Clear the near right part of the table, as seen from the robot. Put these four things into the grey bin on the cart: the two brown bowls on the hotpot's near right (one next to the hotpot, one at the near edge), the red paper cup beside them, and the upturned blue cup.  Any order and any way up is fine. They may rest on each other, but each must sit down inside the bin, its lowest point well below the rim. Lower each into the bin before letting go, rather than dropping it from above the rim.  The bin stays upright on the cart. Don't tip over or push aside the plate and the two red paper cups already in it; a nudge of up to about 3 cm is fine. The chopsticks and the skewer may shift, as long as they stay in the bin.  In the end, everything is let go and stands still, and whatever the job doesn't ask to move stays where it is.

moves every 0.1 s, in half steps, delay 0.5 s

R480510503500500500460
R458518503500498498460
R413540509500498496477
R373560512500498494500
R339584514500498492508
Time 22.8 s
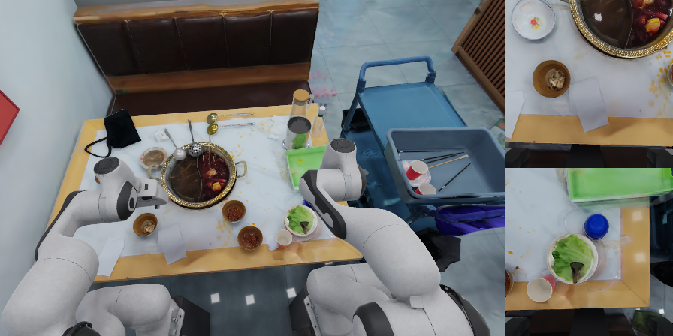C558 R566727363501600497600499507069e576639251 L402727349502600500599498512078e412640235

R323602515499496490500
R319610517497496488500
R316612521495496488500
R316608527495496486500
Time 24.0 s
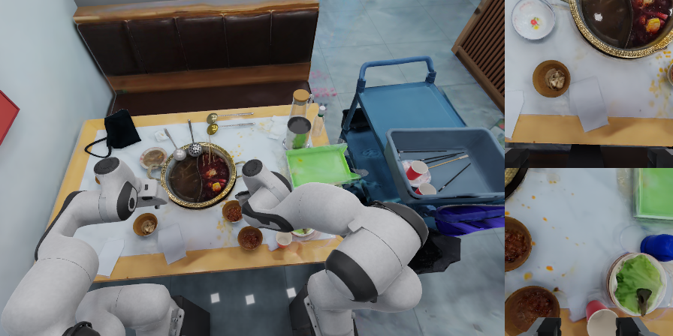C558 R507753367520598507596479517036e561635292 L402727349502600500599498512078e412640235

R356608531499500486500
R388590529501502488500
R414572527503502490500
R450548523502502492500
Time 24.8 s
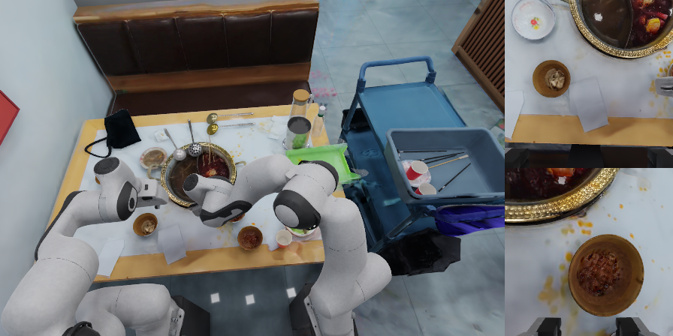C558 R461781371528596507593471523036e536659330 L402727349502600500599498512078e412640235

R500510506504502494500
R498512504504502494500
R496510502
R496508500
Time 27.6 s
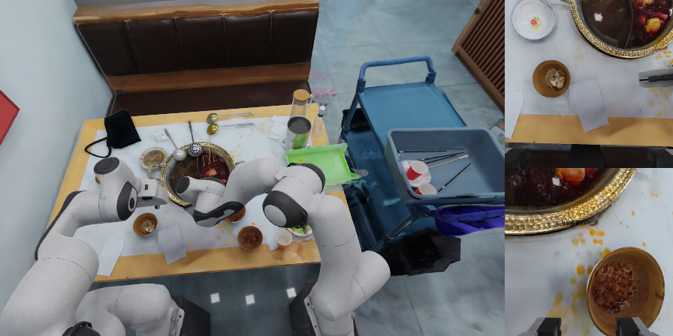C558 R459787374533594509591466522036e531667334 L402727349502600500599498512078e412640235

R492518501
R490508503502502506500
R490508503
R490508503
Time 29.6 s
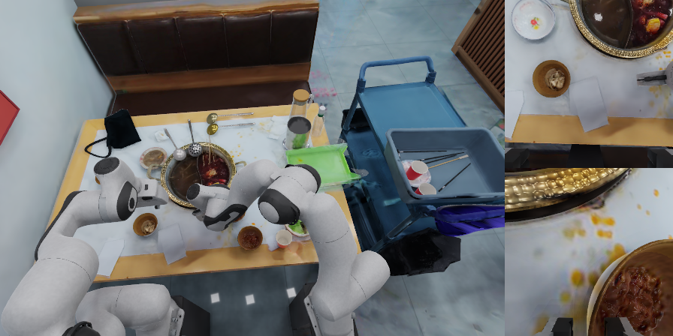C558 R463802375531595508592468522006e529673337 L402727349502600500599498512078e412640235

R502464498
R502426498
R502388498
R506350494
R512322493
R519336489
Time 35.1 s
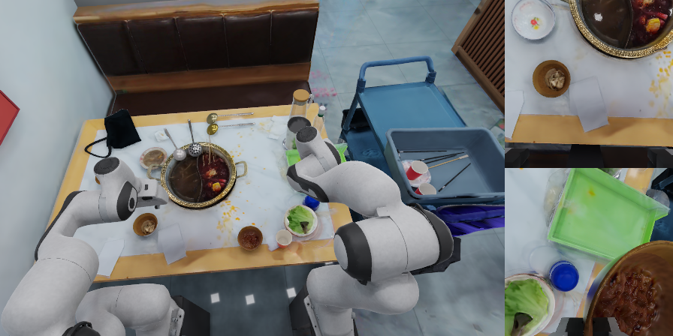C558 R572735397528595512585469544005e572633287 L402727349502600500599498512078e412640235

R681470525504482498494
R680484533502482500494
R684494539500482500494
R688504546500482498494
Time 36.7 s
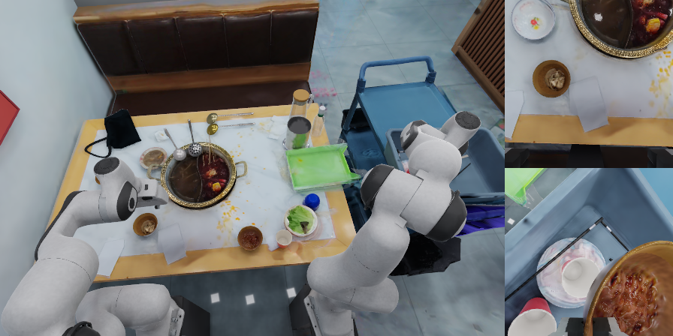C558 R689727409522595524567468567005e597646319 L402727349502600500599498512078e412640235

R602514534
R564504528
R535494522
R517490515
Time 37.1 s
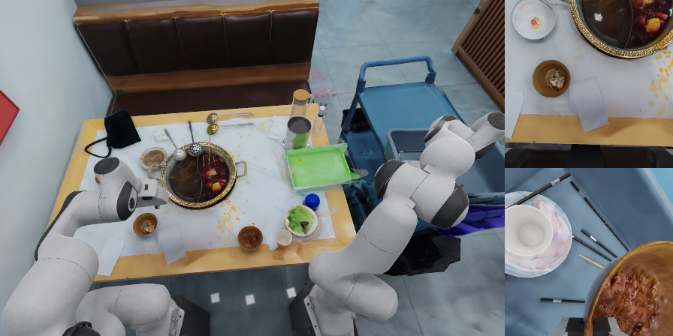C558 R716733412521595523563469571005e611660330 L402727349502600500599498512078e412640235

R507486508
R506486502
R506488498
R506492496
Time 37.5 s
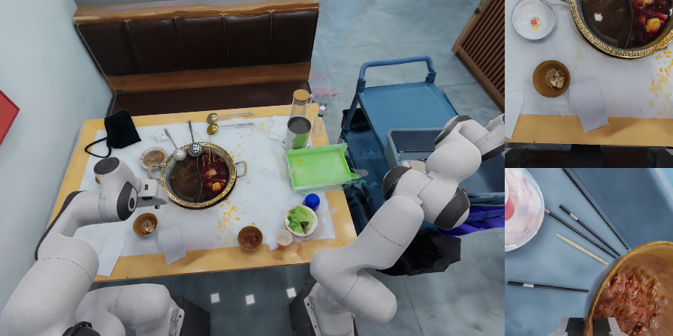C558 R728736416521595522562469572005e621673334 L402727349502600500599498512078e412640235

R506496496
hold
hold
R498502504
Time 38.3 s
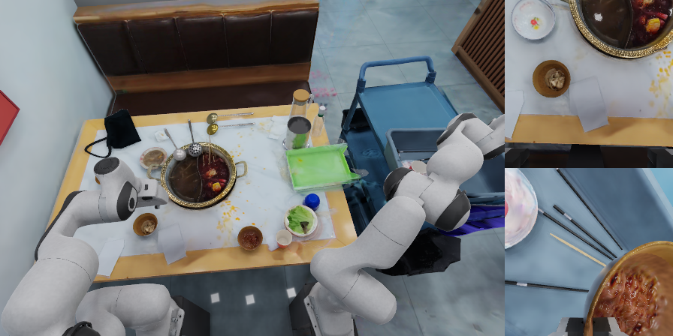C558 R729734416520595524562469572005e623674334 L402727349502600500599498512078e412640235

hold
R506522500500498500494
R512546501
R516584501500496500494
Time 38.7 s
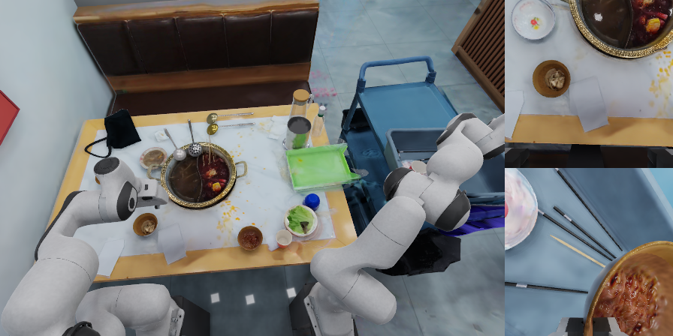C558 R729735417520595524562469572005e623675334 L402727349502600500599498512078e412640235

R522612501
R522628503
R518632505
R514614507504498496494
R510596507504498496494
R508566506504498496494
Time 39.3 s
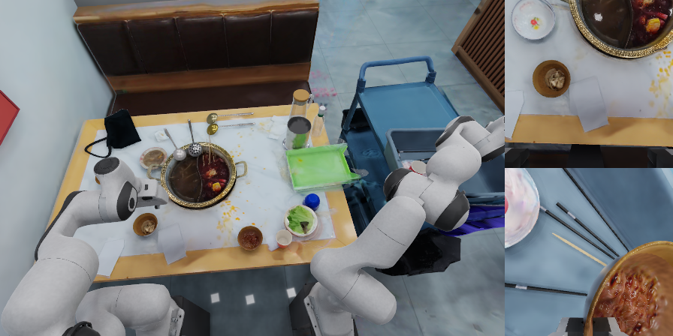C558 R730744416518596523561471573005e625679335 L402727349502600500599498512078e412640235

R508544506504500496494
R508526506504500496494
R506516506504500496494
R506508506504500496494
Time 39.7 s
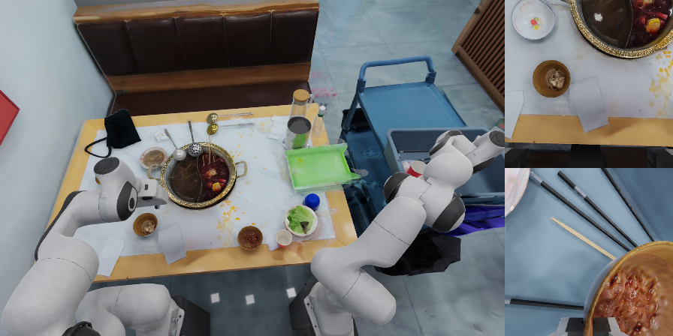C558 R731766416518596523561471574005e628687337 L402727349502600500599498512078e412640235

R504506504
R504506504
R504506504
R504506504
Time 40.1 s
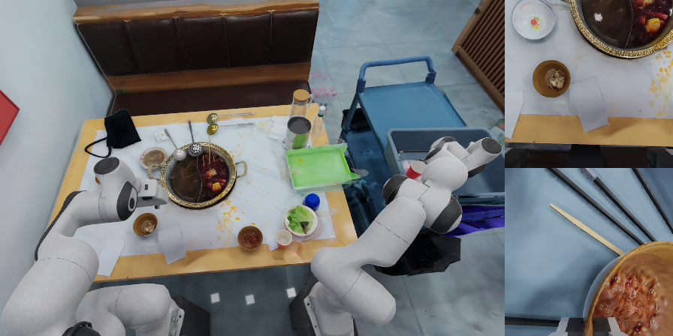C558 R731771416518596523560471574005e629691338 L402727349502600500599498512078e412640235

R504506504
R502504502
hold
hold
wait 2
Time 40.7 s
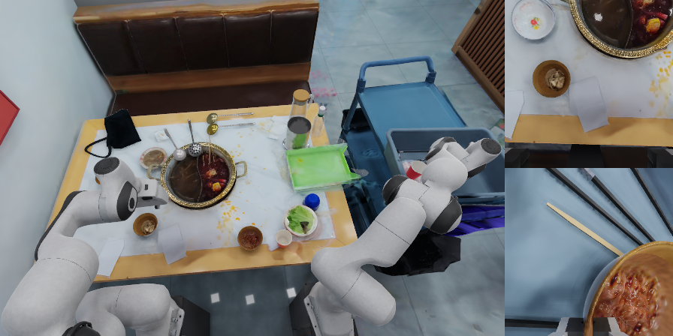C558 R732771417519595524560469574005e629691338 L402727349502600500599498512078e412640235

R498502498500500500532
R498502498500500500532
R498502498500500500527
R498500498500500500505
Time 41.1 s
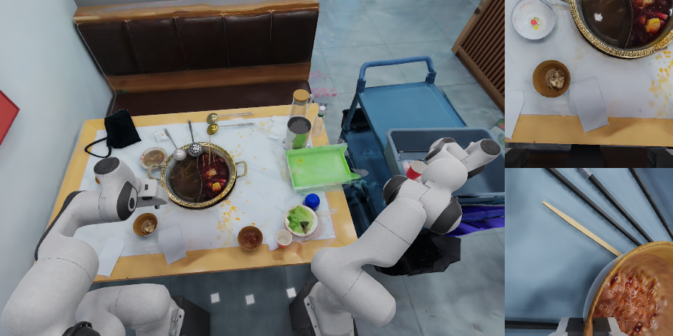C558 R732771417520595525560468574005e629692338 L402727349502600500599498512078e412640235

hold
hold
hold
R496480498
R494460496
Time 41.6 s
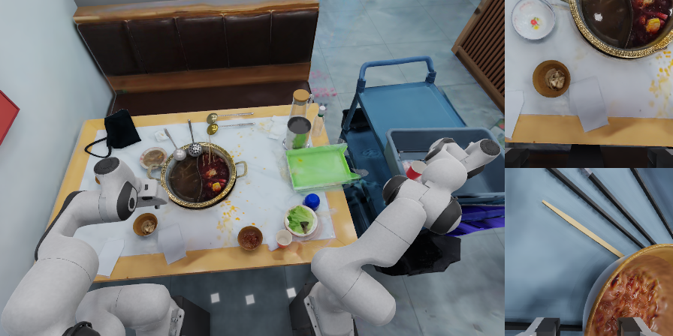C558 R732771417520595525560468574038e629692338 L402727349502600500599498512078e412640235

R492422494
R489388489
R475352482
R461332476496500506500
R432344468492502505500
R408368462490502505500
R366410458490506503500
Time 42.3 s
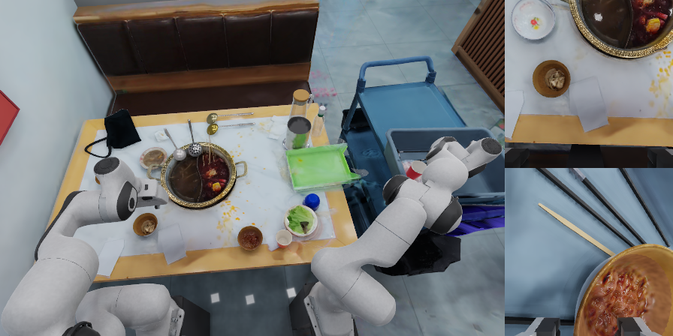C558 R733765418522594527559466573038e629688337 L402727349502600500599498512078e412640235

R337442452488510503500
R309464444490514503500
R292474437490516501500
R284478428492516501500
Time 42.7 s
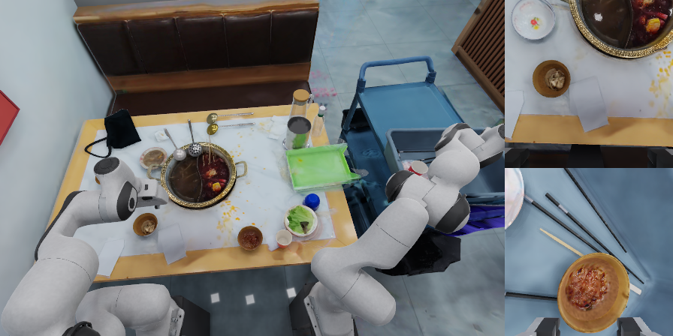C558 R727740418520593530558464573038e622673333 L402727349502600500599498512078e412640235

R282480422494518502500
R287484419496518502500
R291488417498518502500
R293496417498518502500
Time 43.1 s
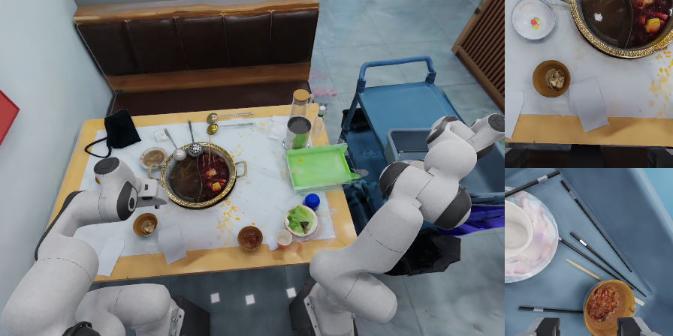C558 R707734417520594527561466572038e610658328 L402727349502600500599498512078e412640235

R297500417500518502500
R301506417500520500500
R303510420502520500500
R305514420502520500500
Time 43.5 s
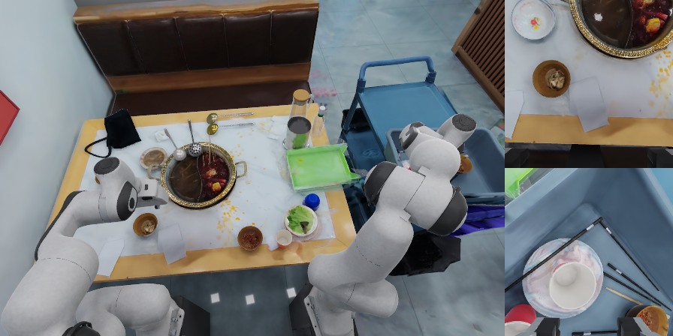C558 R673732410522595523566468568038e593642314 L402727349502600500599498512078e412640235

R306516422504518500500
R311520420504520500500
R317524420504520500500
R321530419502520498500
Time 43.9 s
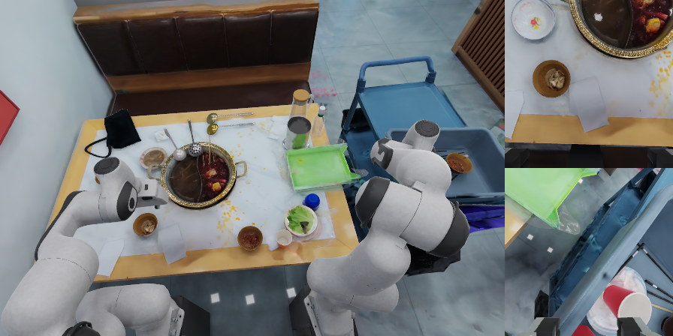C558 R644734402524595520572469562038e584635299 L402727349502600500599498512078e412640235

R325532417502520498500
R329536417502520496500
R333538415502522496500
R337542416502522494500
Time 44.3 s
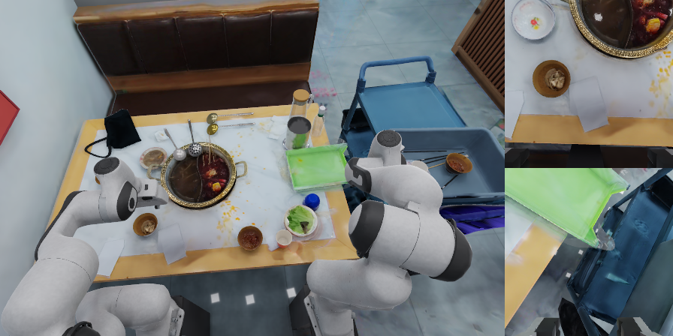C558 R618738394524595519576469557038e578633288 L402727349502600500599498512078e412640235

R341544416500522494500
R345548416500522494500
R347548418500522494500
R345550420500522496500
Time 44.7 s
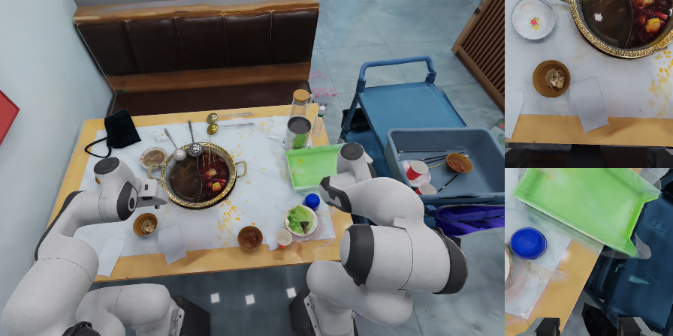C558 R589745385524595518581470550038e572633280 L402727349502600500599498512078e412640235

R345552422500522496500
R342558426498522496500
R340566428496522498500
R336570434494522500500
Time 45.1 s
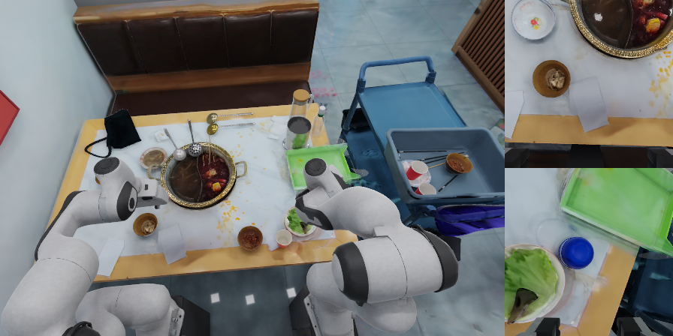C558 R563754374526595517585469544038e568633277 L402727349502600500599498512078e412640235

R331572439494522500500
R327572445492522498500
R325574447494520498500
R327576449494518498500
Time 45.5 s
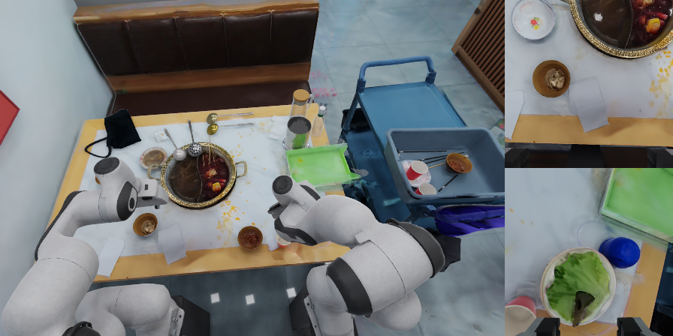C558 R539761362528594518587467537038e564633279 L402727349502600500599498512078e412640235

R327578451494518496500
R344574456494516494500
R360570463496514494500
R391558479498512494500
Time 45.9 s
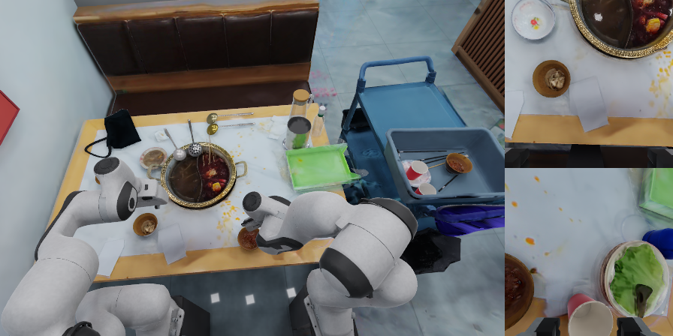C558 R510771350527595515590469529038e558636295 L402727349502600500599498512078e412640235

R420548493502510492500
R455534507504508492500
R479522517506506492500
R495514520508506493500
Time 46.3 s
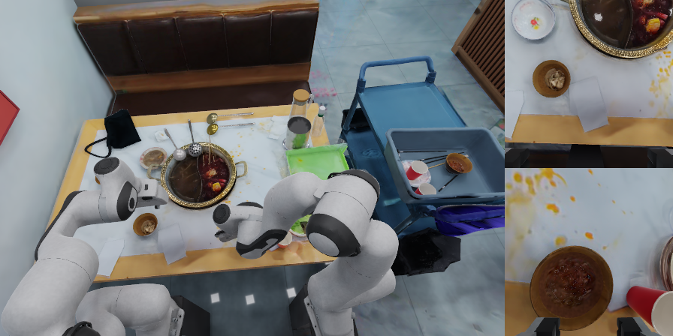C558 R489778341527596511592471526038e551641311 L402727349502600500599498512078e412640235

R503510522508506493500
R503508520510504493500
R503508518510504493500
R499508514508504495500
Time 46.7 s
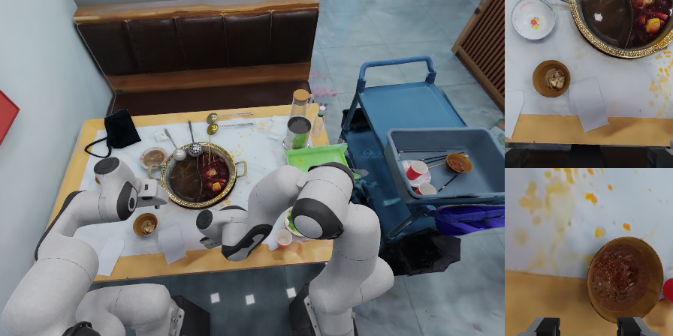C558 R478783337527596507593472525038e545647320 L402727349502600500599498512078e412640235

R498506506504502496500
R498506502
hold
hold
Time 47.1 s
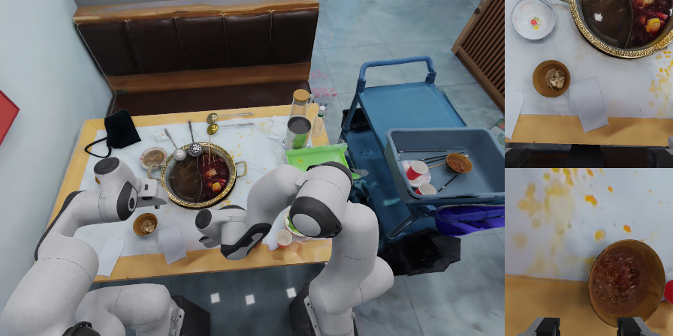C558 R479783339529595509592470524038e545648321 L402727349502600500599498512078e412640235

hold
hold
hold
hold
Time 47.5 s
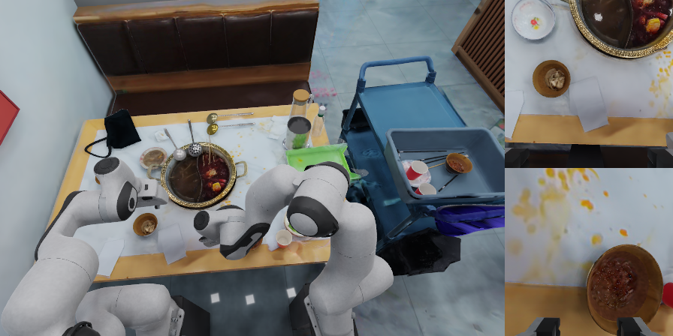C558 R478784340530595510592468522038e543649322 L402727349502600500599498512078e412640235

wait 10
R506518504
R510540507
R517570509
R524600507
R522606499494504502500
R518598495492504501500
R506568494494504502500
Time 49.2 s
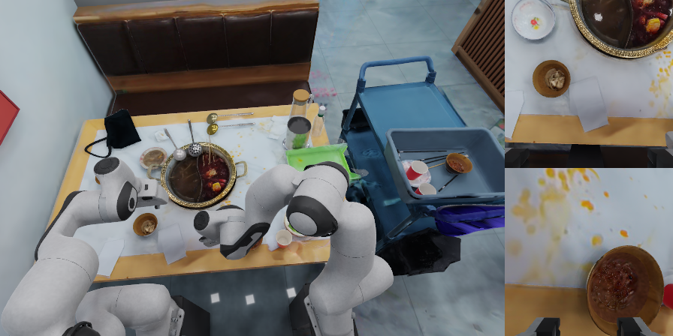C558 R479785341531594512592467523038e543651324 L402727349502600500599498512078e412640235

R496540498
R488520501
R486510501
R488510501
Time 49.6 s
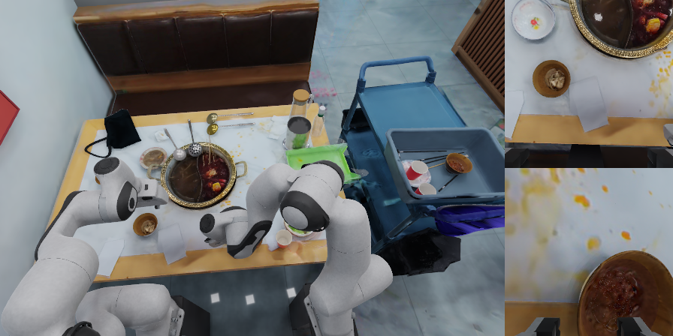C558 R484797342532594512591467523038e540655328 L402727349502600500599498512078e412640235

R490510499
R492510500
R496510500
R498510500
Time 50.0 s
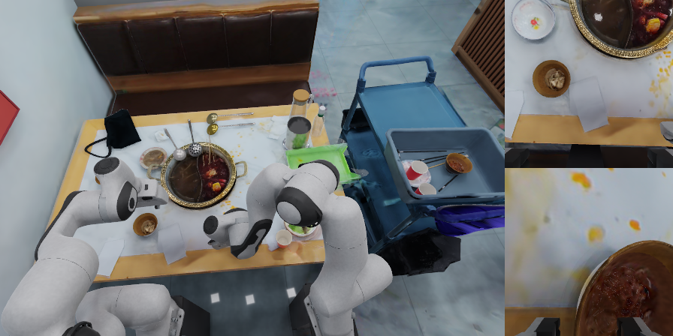C558 R485800342532594510591467523038e539658331 L402727349502600500599498512078e412640235

R498506500
hold
hold
hold
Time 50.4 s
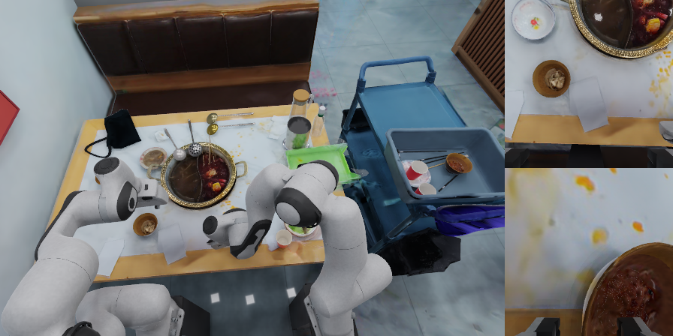C558 R484801342531595511592467522038e538658331 L402727349502600500599498512078e412640235

hold
hold
R502498500500500500462
R502498500500500500462
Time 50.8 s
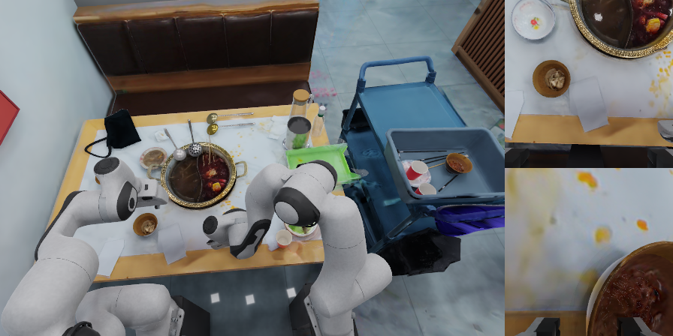C558 R483802342531595510592468522038e538659331 L402727349502600500599498512078e412640235

R502498500500500500479
R502498498500500500494
R502498498500500500494
R502498498500500500494
R502480498
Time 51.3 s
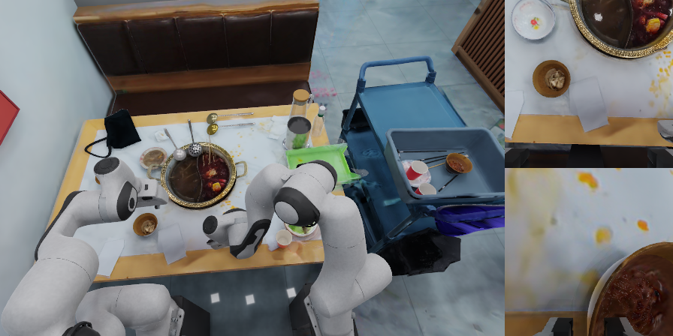C558 R483802342531595510592468522006e538659331 L402727349502600500599498512078e412640235

R502462498
R502424498
R504388496
R512350499
R524324501
R536338500502496494494
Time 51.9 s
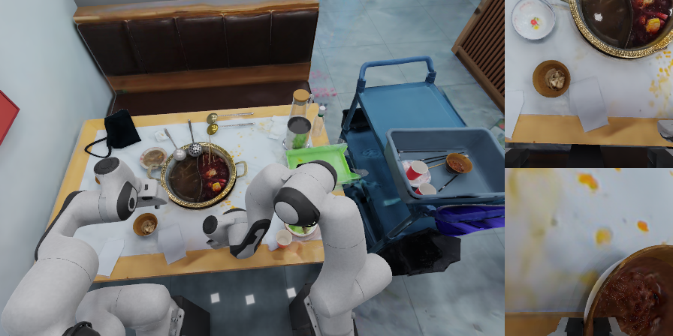C558 R483801343530595510592468522006e538658331 L402727349502600500599498512078e412640235

R544362497504496492494
R547412491502496492494
R545452489500496492494
R541480489498498494494
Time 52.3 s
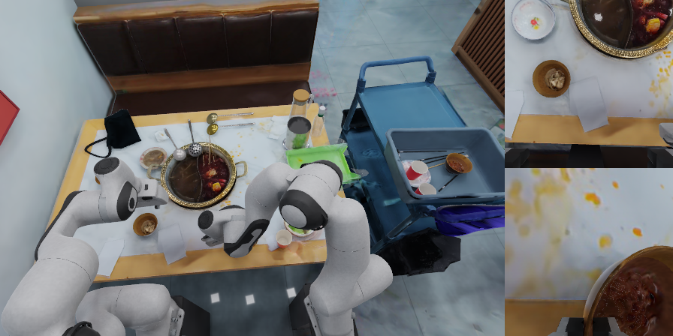C558 R478787343528596508593471521005e542652324 L402727349502600500599498512078e412640235

R537490490496498494494
R531490492494498494494
R529488492496498496494
R524486494
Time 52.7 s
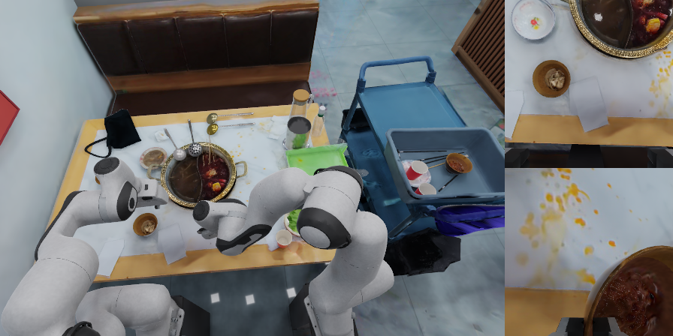C558 R479771343528595512593470521005e548643313 L402727349502600500599498512078e412640235

R518486495
R510488497
R504492498
hold
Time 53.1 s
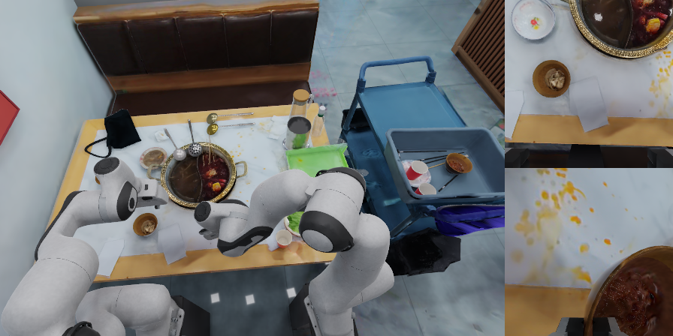C558 R481772343529595510593469522005e549642311 L402727349502600500599498512078e412640235

hold
R498504500
R496504500
R496504500
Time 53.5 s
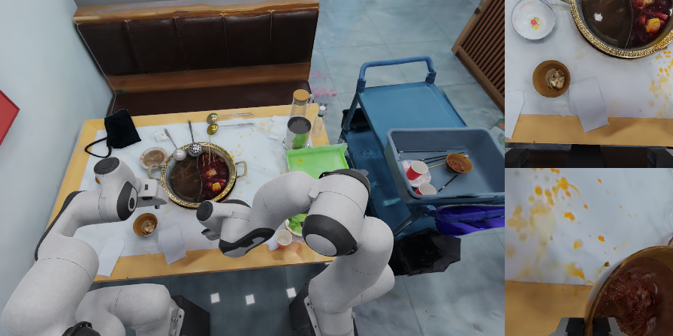C558 R484770342530595511592468522005e550641309 L402727349502600500599498512078e412640235

R496504502
R496504502
R496504502
R496504502
R496504502
R496504502
R496504502
R496504502
R496504502
R496504502
R516496507
R535488512
R578470527
R620452538502502500494
R663432548506502500494
R689418554512502501494
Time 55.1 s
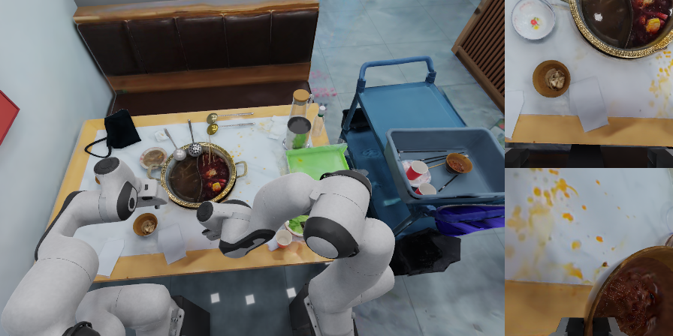C558 R484770342531595510592468522005e551640308 L402727349502600500599498512078e412640235

R701410553518500501494
R703410547520500501494
R702412543518502501494
R698418540516502501494
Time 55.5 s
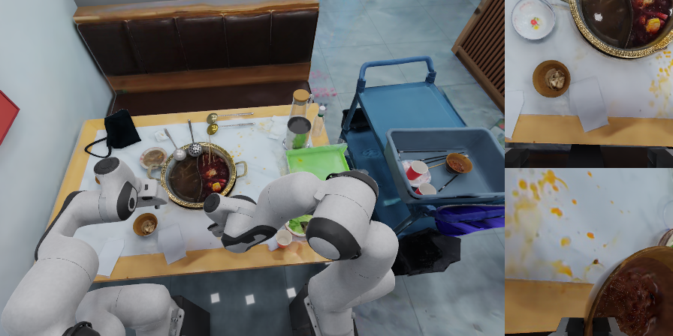C558 R494768347531595502592469523005e555638302 L402727349502600500599498512078e412640235

R694422538514504501494
R692426538512504501494
R690426536510504499494
R690428536508502497494
